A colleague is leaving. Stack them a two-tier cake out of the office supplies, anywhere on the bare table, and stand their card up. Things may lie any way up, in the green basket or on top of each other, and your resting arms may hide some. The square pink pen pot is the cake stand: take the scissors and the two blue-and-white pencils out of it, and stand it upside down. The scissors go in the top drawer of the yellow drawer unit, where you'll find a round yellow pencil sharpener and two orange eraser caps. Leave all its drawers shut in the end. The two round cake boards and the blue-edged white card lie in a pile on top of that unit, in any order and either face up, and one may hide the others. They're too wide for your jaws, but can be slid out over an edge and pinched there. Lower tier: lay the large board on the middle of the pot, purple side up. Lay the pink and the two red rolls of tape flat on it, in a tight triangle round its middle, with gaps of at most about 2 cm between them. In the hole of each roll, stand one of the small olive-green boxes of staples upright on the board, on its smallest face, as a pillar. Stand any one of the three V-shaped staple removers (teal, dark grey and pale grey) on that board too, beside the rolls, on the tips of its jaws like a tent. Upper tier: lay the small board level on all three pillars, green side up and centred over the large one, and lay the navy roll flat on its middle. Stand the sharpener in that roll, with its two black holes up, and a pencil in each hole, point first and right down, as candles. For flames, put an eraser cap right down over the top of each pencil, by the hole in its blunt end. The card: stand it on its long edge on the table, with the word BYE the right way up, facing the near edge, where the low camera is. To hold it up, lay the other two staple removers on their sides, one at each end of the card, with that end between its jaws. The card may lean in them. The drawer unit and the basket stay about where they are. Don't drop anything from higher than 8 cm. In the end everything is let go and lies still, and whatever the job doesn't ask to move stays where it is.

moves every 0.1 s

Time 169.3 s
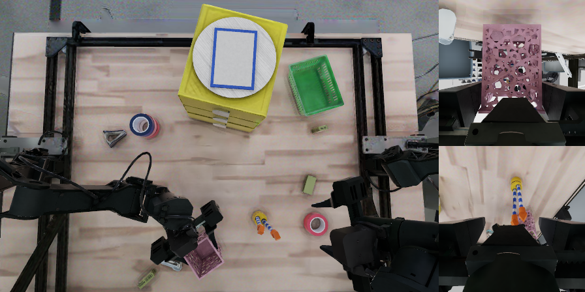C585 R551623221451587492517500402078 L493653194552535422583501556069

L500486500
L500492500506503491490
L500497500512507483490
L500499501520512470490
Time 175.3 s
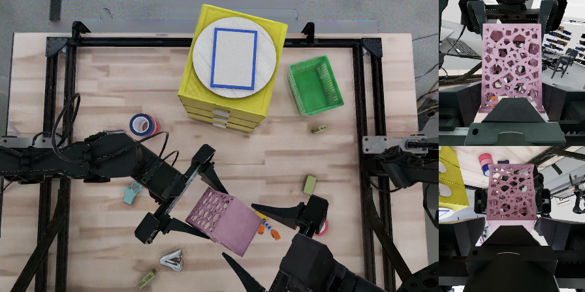C585 R508594227421548539445473421078 L502607227581501442444474421069

R496503502
R496503502
R496503502
R498502501501500500472
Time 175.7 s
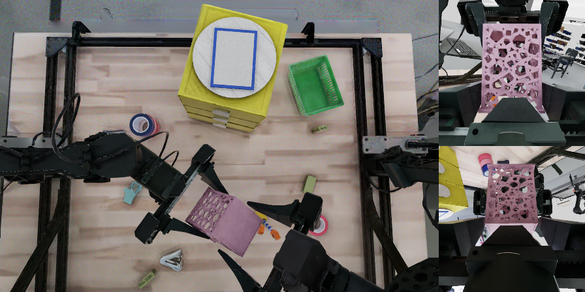C585 R507595228422548539444473421073 L502607227581501442444474421069

R499501500501500500472
R500501500500500500482
R500500500500500500486
R500500500500500500486
R500501500500500500486
hold
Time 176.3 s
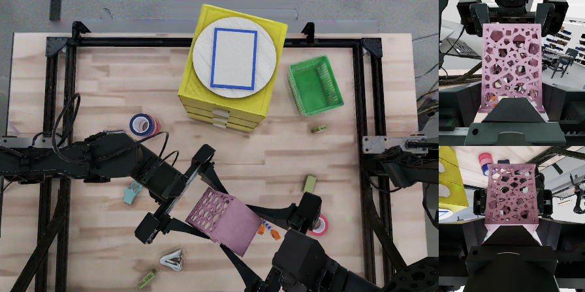C585 R507595228421548539444473421064 L502607227581501442444474421069

hold
hold
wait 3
L500500500500500500514
L500499500500500499511
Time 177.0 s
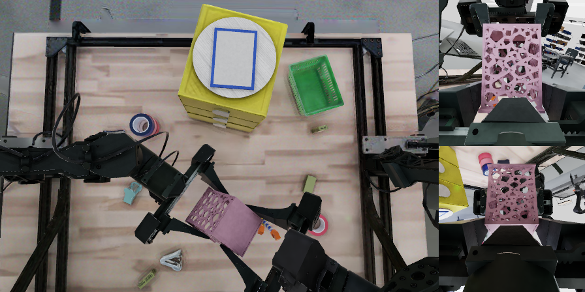C585 R507595228421548539444473421064 L502606227581501442444474421073

L500500500500500500509
hold
hold
hold
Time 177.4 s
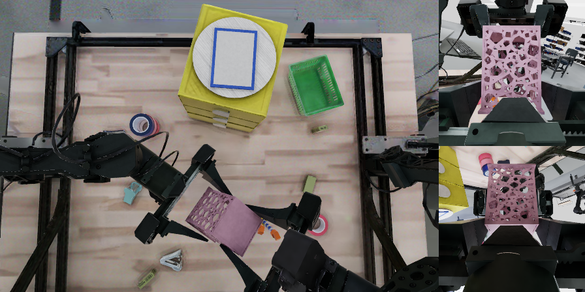C585 R507595228422548539444473421064 L502607227581501442444474421078

hold
L496500504
L491500507
L493501505
L494502505
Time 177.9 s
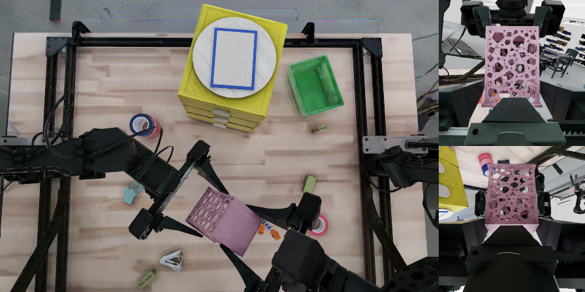C585 R507595228421548539444473421064 L500606229581501442444474421078

L492501505
L491501506
L492500505
L493500505
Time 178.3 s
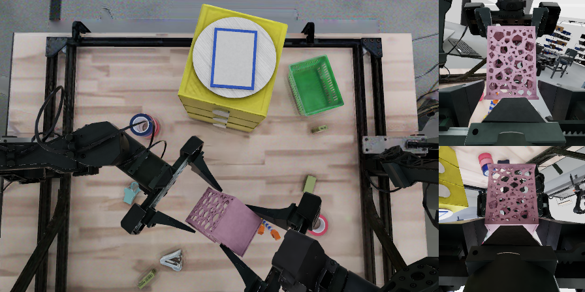C585 R507595228421548539444473421064 L496606231581501442444474421078

L494501505
L494501504
L495501502
L496501503
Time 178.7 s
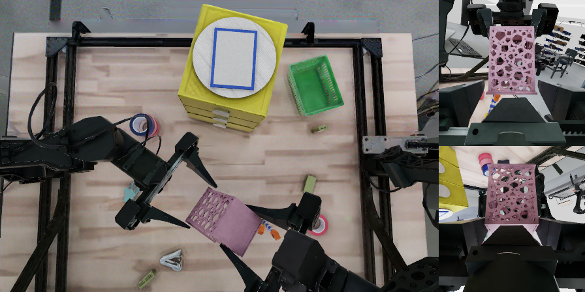C585 R507595228421548539444473421064 L494606232581501442444474421078

L496501503
L496500503
L497501502
L497501503
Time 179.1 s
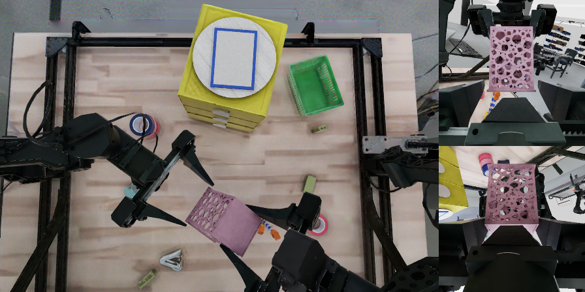C585 R507595228421548539444473421064 L493606233581501442444474421078

L497501503
L496500502
L497500501
L497501501
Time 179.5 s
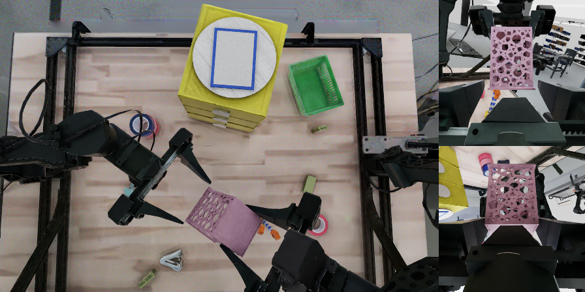C585 R507595228421548539444473421064 L492606234581501442444474421078

L497501502
L497501502
L497501503
L496500502
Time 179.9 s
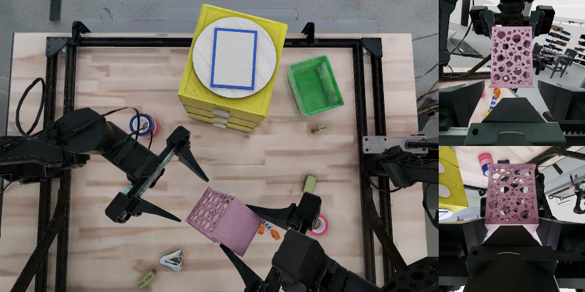C585 R507595228421548539444473421064 L491606235581501442444474421078

L497501502
L498501501
hold
hold
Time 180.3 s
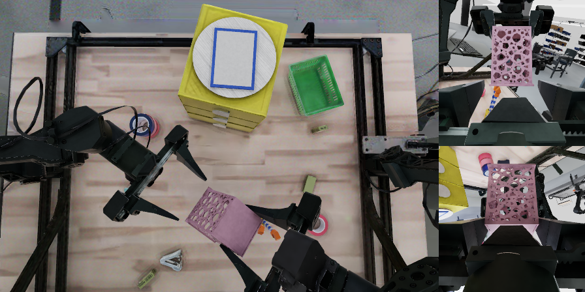C585 R507595228421548539444473421064 L490606235581501442444473421078

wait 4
L495498502
L482494504
L468491506
L460492506
